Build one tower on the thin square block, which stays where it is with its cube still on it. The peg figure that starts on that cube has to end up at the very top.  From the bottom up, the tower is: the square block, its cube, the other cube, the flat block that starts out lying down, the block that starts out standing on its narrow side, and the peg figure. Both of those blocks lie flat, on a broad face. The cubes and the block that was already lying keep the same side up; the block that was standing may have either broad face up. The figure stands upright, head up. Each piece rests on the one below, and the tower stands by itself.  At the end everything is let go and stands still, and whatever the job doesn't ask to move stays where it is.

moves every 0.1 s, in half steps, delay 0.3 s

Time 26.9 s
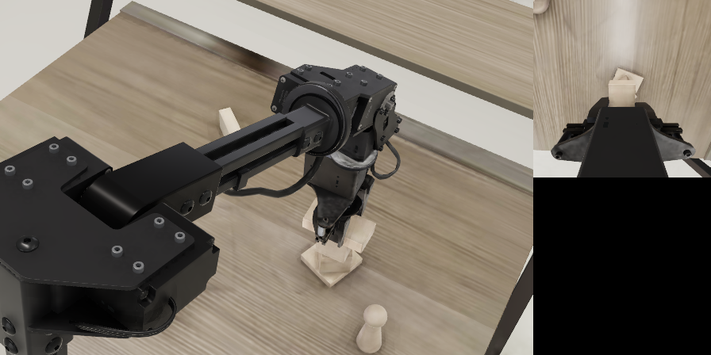C551 R519635342494600495450492414030

hold
hold
hold
R504480498
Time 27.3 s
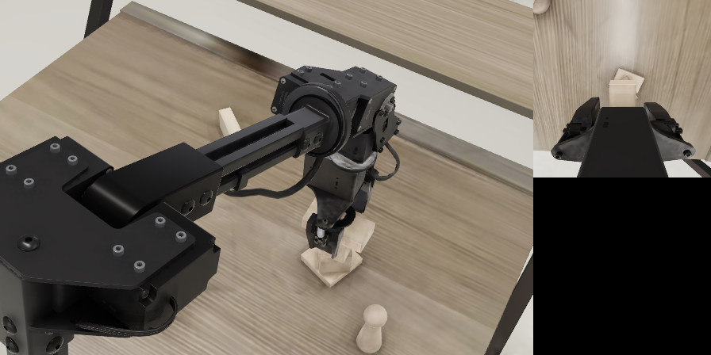C551 R519635342493600494450492414051

R506462498500500498500
R491438515502508498500
R477420537504514498500
R466450554502518498500
R458490565502520498500
R454508563500518502500
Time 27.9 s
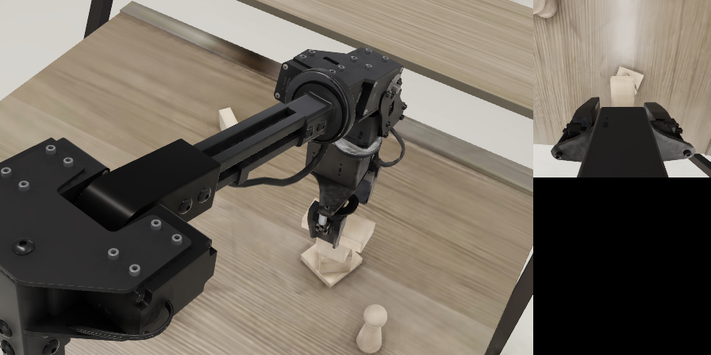C551 R519629342492599493446490416051

R458518559498520504500
R458520561500522502500
R458520557500520502500
R456520559500520502500
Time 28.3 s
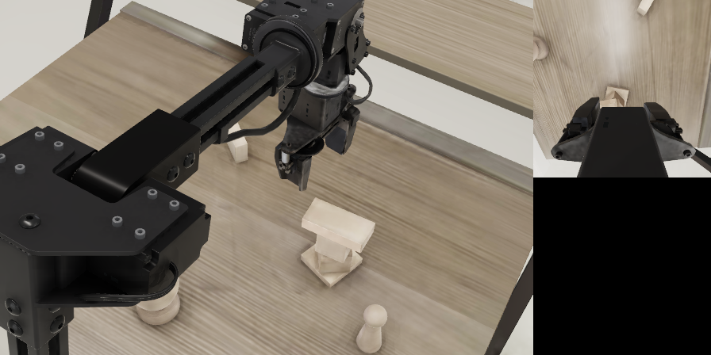C551 R513626353493600495433492426051

R456520561500522502500
R458520557500520502500
R456522559500520502500
R454522559500522502500
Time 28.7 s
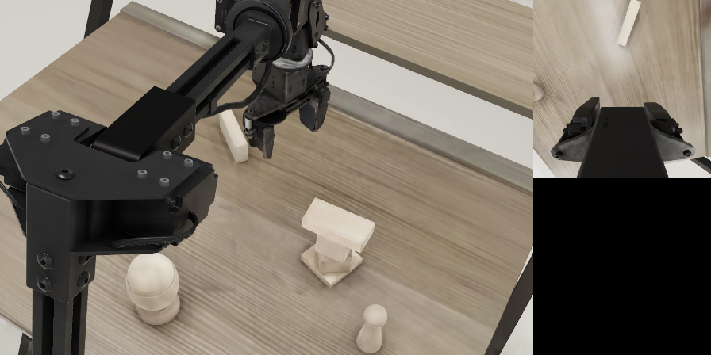C551 R506630365493600497421492439051

R454520557500520502500
R454524557500520504500
R458526555500520504500
R467520540500514502500
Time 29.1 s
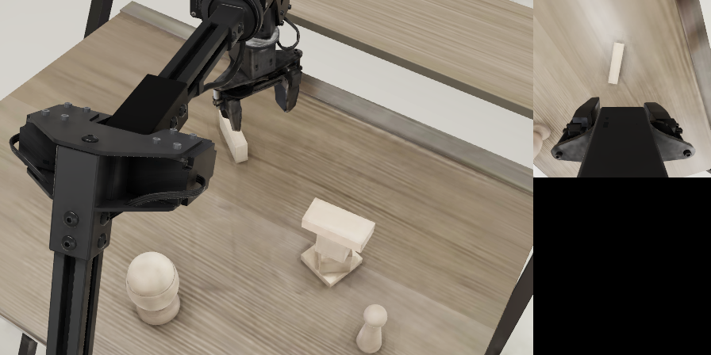C551 R499634376493600498412493453051

R472522530498510502500
R474520528500508502500
R481518519
R485518513500502502500
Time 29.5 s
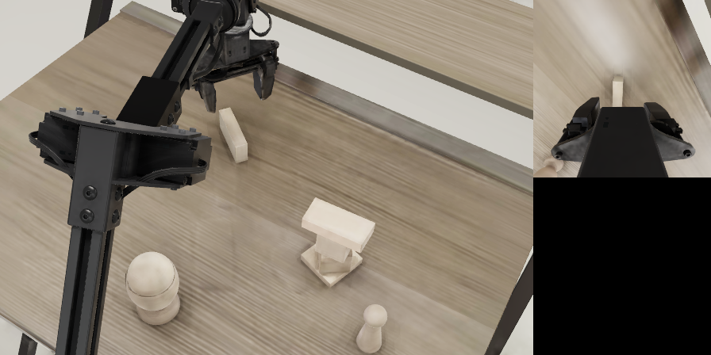C551 R494638385492600499407493465051

R489516511
R491512509502502502500
R490512503
R488510499
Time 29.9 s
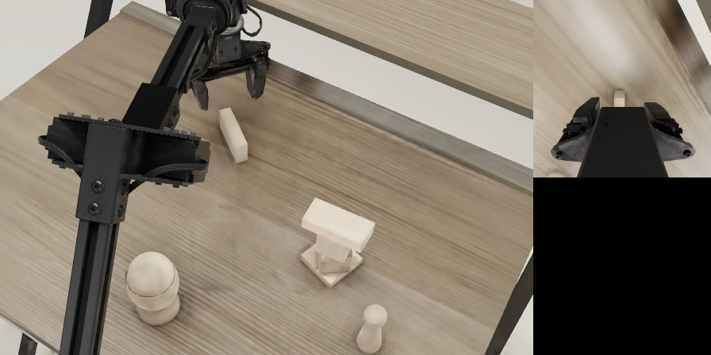C551 R492642389492600500405493468051

R490510499500500502500
R490506499
R496496502
R502488502
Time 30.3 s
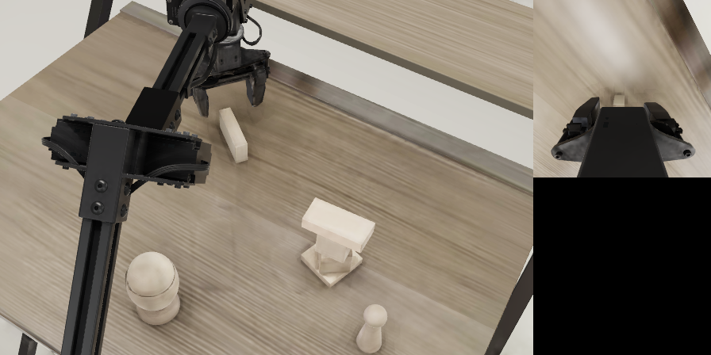C551 R491645389492600499405492469051

R500490502
R496494502
R496494500
R496496500
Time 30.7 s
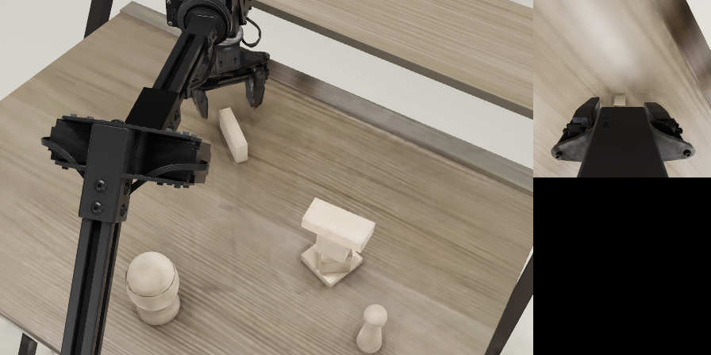C551 R491645389492600499405492469051

R496496502
R496496502
R496496500
R494496500
R494496500
R496496500
R496496500
R496496502
R496496502
R494496500
R494496500
R494496500
R496498500
R496496500
R496494500
R496496500
R496494502
R498494502
R496496500
R496496500
R496496502
R490510501
R488524499
R488522501
R490520501
R492518501
R492518499
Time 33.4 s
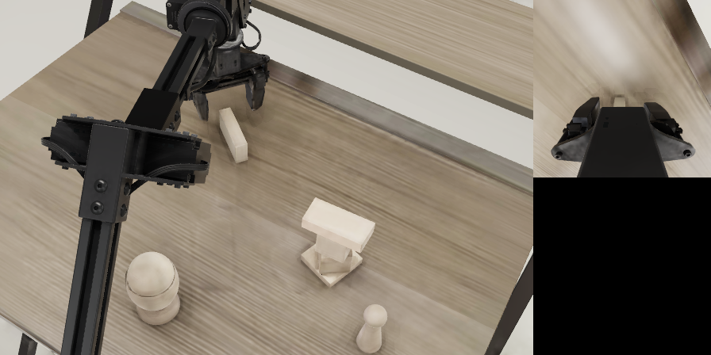C551 R491647389492600499405493469051

R492510501
R492508501
R492510501
R498502502502500500460
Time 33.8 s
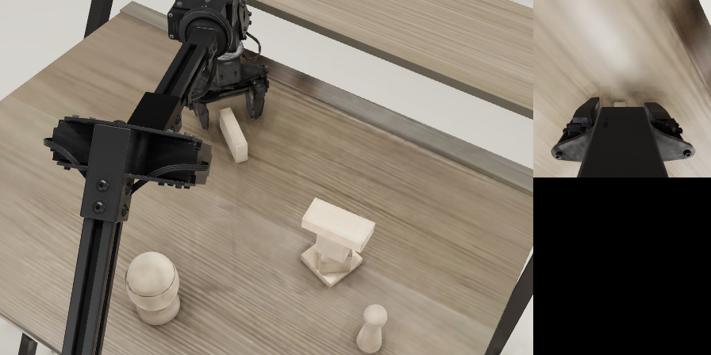C551 R491651389492600499405493469051

R502496502500500500460
R500494502500500500462
R500498500500500500480
R496498500500500502487
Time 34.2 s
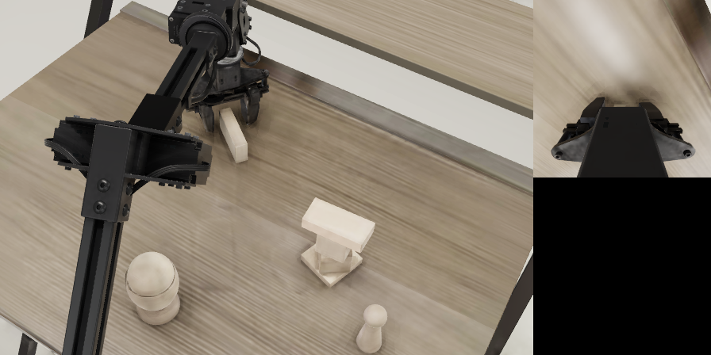C551 R491652389492600499405493469030

R498498502500500500487
R498498500500500500487
hold
hold
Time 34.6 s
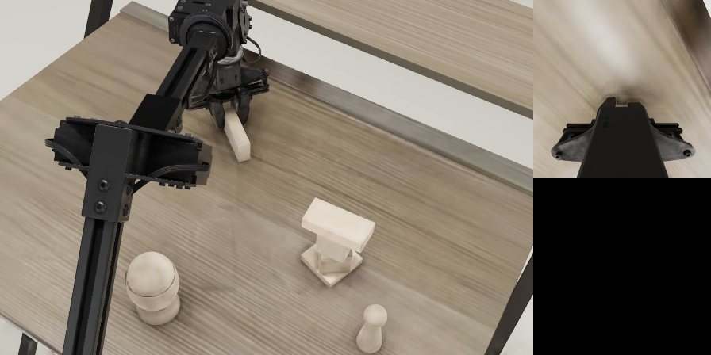C551 R491652389492600500405493469014

R498496502
R498496502
hold
R496478502
R492460503502500502490
R503444490501506484490
R518434475496512466490
R528430468499514452490
R532444464502518448490
R535458458500518446490
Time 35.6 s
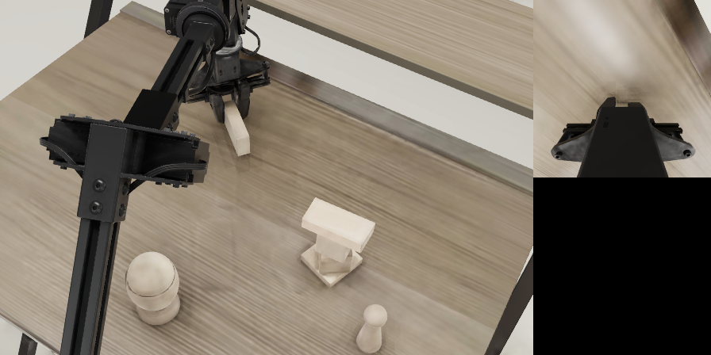C551 R493646387499600498404498473014

R537460456500518446490
R535462452498518446490
R538462448498520448490
R538462448498520446490
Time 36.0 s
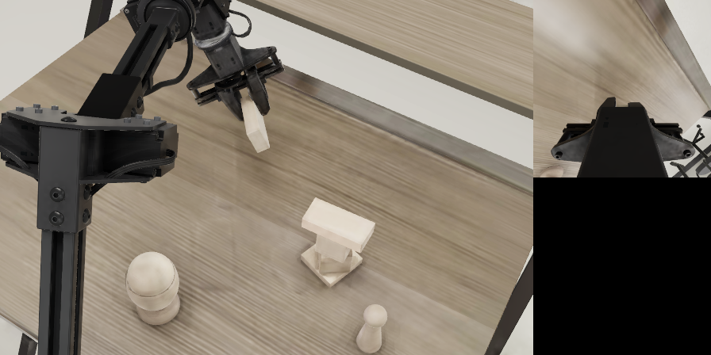C551 R501635377536593491407534487014

R537462450496520446490
R542464449496520448490
R548464447496522448490
R546468447496522446490
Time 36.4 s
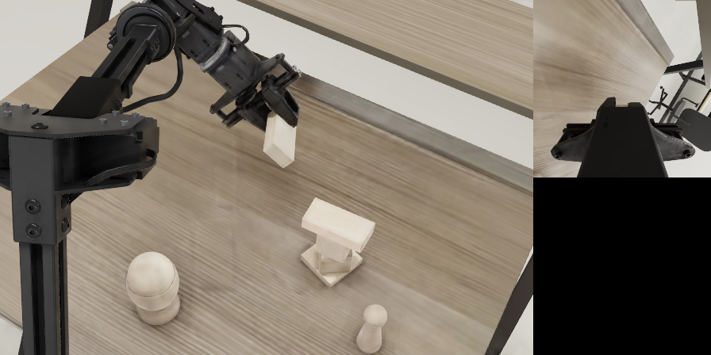C551 R510628366567572481426568498014

R542472449496520446490
R542476447494520447490
R544476445494522447490
R535492454495518460490
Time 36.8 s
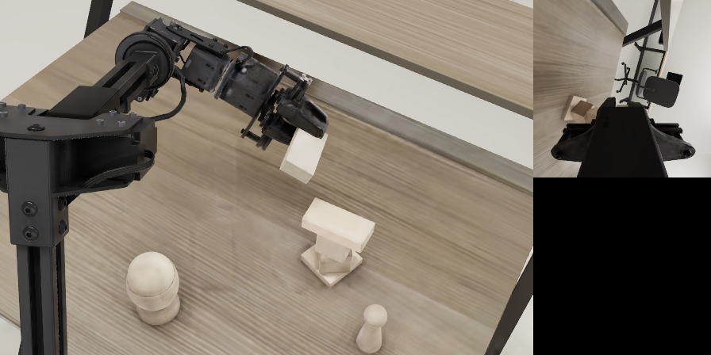C551 R516620356586541468458591504014

R531506460496512472490
R520516477497506484490
R511522489498502494490
R504520496
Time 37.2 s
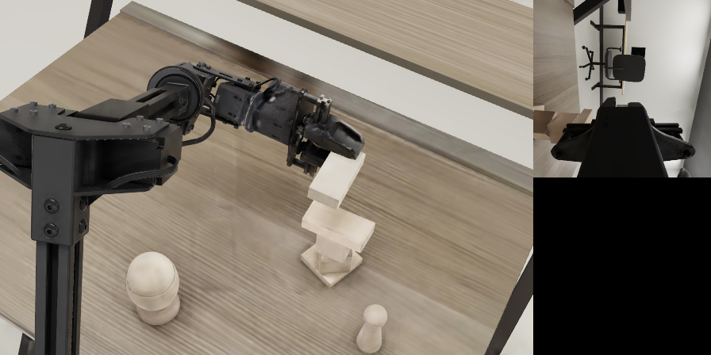C551 R523615346589511456490599505014

R502518498
R500508502
R498498504
R500494502
